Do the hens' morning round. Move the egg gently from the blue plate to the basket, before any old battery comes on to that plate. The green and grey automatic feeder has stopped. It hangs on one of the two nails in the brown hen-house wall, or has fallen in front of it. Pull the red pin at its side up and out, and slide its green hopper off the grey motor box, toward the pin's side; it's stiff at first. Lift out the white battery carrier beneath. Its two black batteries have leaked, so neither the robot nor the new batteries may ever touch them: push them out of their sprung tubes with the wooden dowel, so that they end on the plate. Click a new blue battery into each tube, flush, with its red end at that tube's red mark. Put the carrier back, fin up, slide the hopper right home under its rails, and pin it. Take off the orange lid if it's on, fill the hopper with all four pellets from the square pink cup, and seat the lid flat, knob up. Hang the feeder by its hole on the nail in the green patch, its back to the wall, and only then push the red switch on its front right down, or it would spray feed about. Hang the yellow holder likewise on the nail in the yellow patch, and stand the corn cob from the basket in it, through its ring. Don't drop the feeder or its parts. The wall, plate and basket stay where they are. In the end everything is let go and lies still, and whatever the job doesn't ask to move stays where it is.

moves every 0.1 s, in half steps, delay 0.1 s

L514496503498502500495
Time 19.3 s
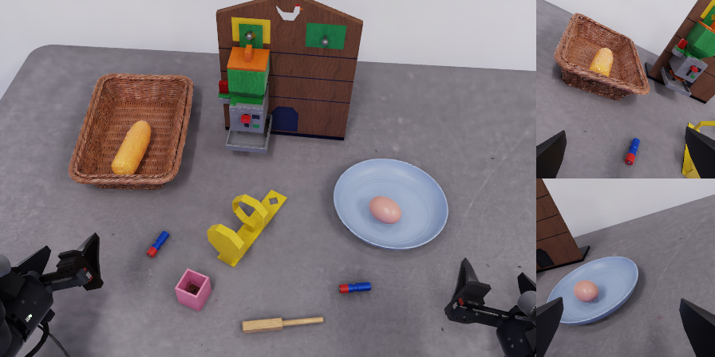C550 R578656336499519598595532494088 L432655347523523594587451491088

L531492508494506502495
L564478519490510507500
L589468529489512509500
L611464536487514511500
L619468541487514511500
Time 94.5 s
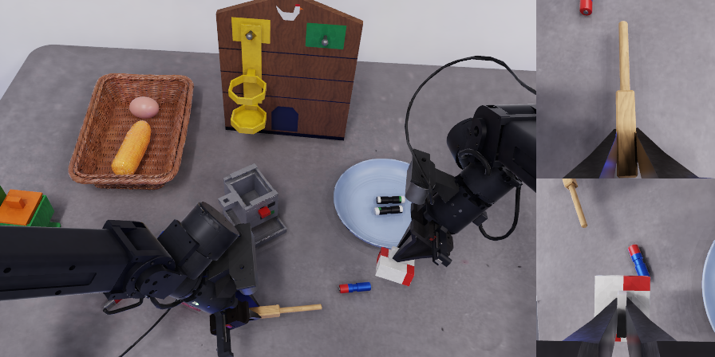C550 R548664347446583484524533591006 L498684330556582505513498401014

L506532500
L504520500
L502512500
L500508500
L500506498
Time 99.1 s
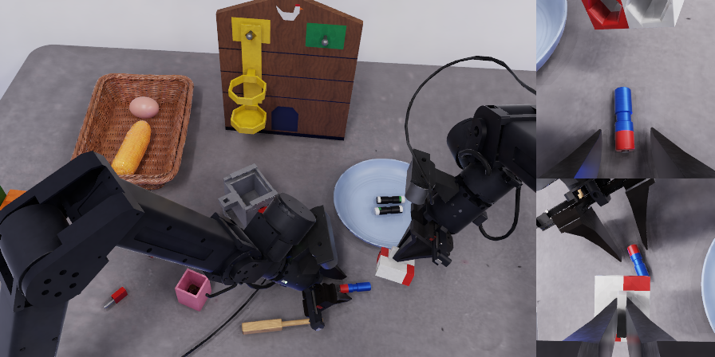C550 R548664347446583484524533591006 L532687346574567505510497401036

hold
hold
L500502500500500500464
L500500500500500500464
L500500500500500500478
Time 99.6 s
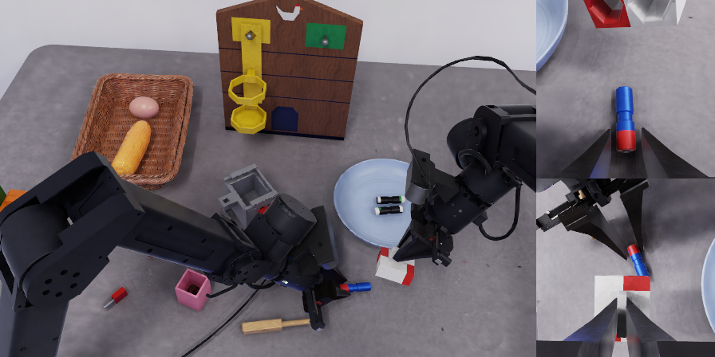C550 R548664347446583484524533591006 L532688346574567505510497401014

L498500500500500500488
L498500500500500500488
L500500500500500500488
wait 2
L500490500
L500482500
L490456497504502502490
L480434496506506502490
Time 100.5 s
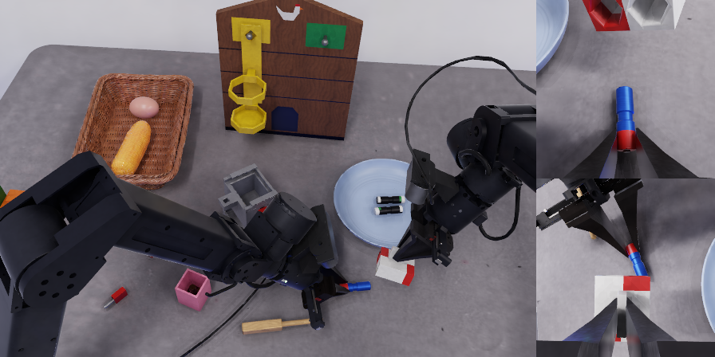C550 R548664347446583484524533591006 L532685345574567505510497401013

L449434494524522502490
L423450492539538505490
L441458511547548506490
L476454528551552506490
L521460539544546505490
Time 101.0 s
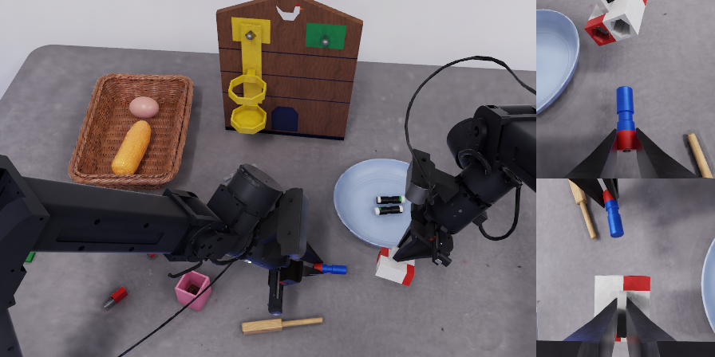C550 R548664347446583484524533591006 L521671348573568507485525404013

L549466538536538503490
L545488517518524503490
L532500494506512502490
L521504486
L519502490
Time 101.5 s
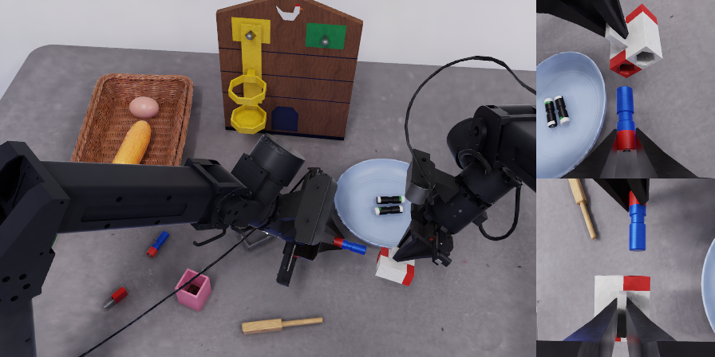C550 R548664347446583484524533591006 L530667352574568505469540414013

L514500497
L510500497
L504498500
L504498500
hold
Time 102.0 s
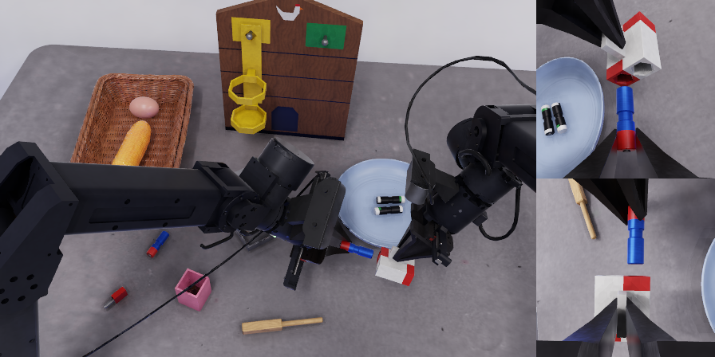C550 R548664347446583484524533591006 L531667352574568505469540414013

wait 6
L502500498
L504502498
L506504496500502502490
L508502497
L510502497
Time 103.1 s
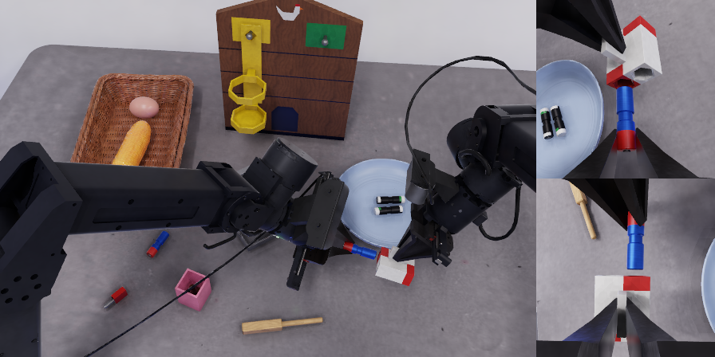C550 R548664347446583484524533591006 L533668351574568504468540414013

L508502497
L506504498
hold
hold
hold
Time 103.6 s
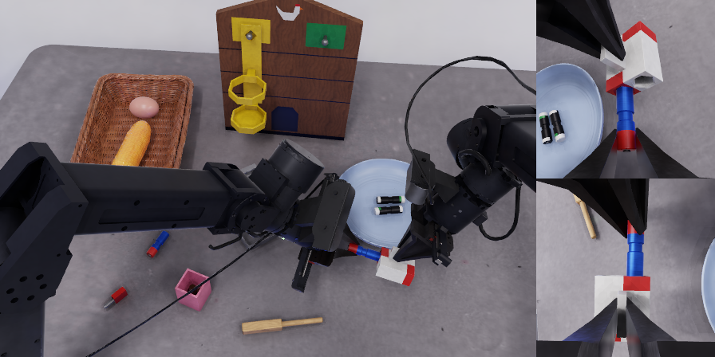C550 R548664347447583484524533591006 L534668351573568505468540414013

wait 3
L504500498
L508500497
L518502495
L527502492
L527502492
L525502492
L518502495
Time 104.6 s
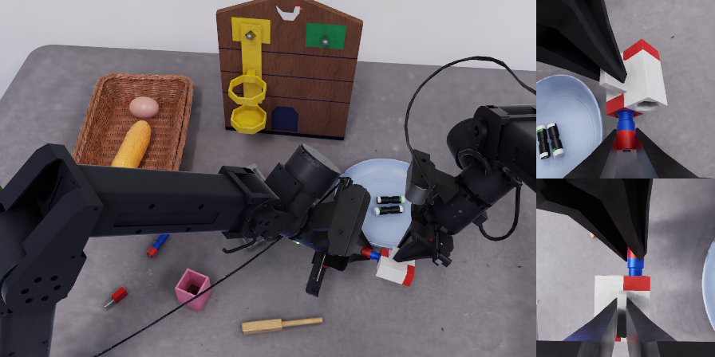C550 R548664347447583484524533591006 L540668349573568504468540414013

L512500497
L506500498
hold
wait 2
L500500500500500500514
L500500500500500500509
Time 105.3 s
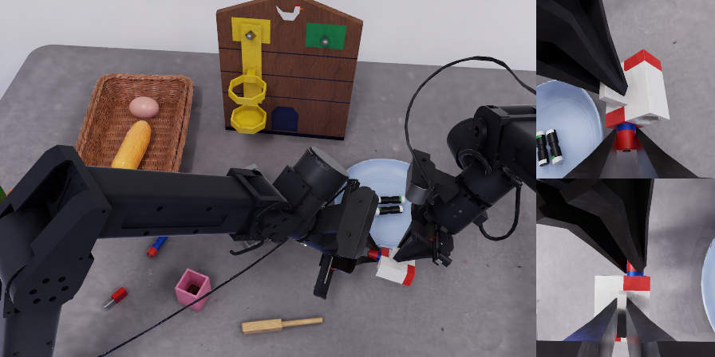C550 R548664347446583484524533591006 L541669349573568505468540414015

L500500500500500500505
hold
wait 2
L494498504
L487496507
L473496510
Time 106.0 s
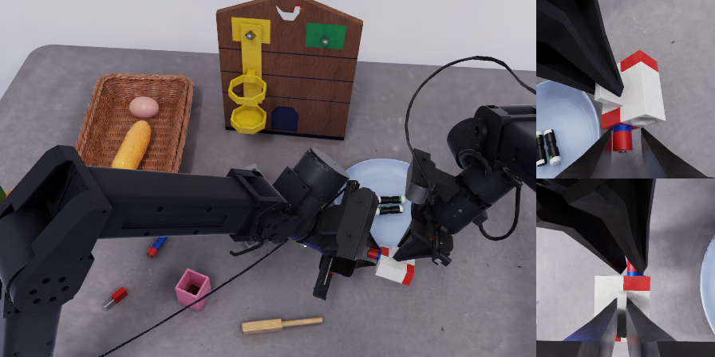C550 R548664347446583484524533591006 L541669349573568504468540414021

L463496511
R504500502 L471500508
L480504506498500500500
L490504501
R502502502 L494502498
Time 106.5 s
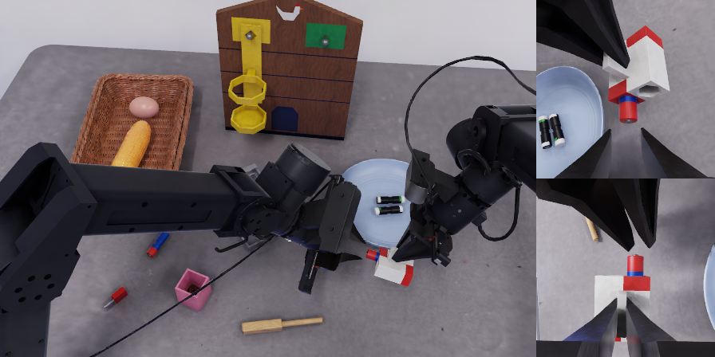C550 R547663346446582484524534591006 L536669351573568505469540414021

L494500498
L494502498
L494502498
L496500498
L496500498
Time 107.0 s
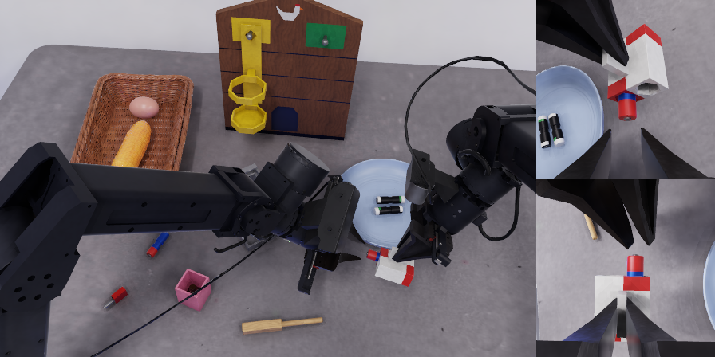C550 R548664347446583484524534591006 L536669351574567505469540414021

L496502498
hold
hold
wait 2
L500500500500498500479
L500500500500498500479
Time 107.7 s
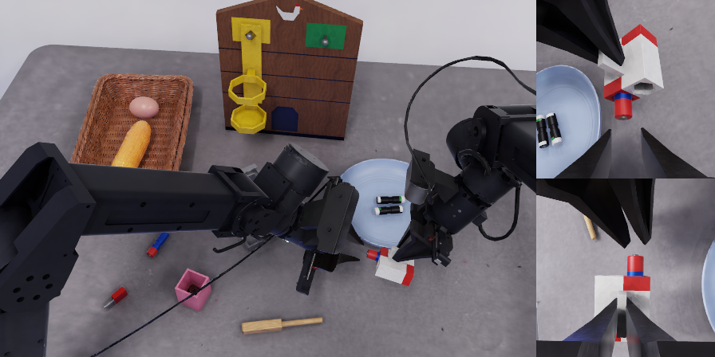C550 R548664347446583484524533591006 L535669351573568504469539413009

L500498502502500500492
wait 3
L504500502
L506500500
L514502499
L524504494500498502500
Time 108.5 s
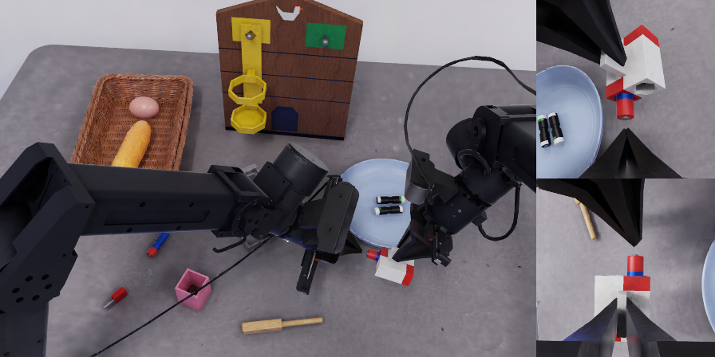C550 R548664347446583484524533591006 L536668351574568505469540414000

L527506492
L523506492
L517506493
L513506493
L508506493
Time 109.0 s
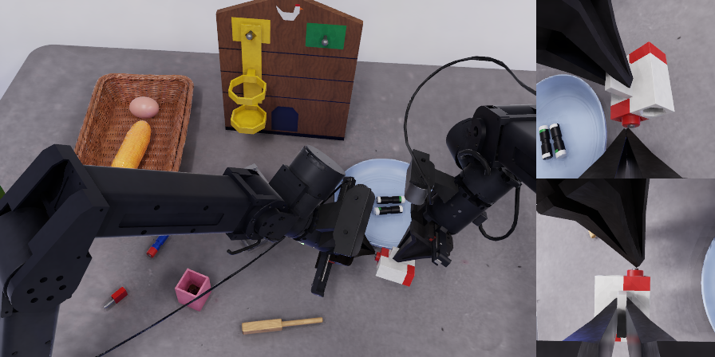C550 R548664347447583484525533591006 L541669350573568506470541414000

L506506494
L506506494
L504506496
L502506496
L502504498
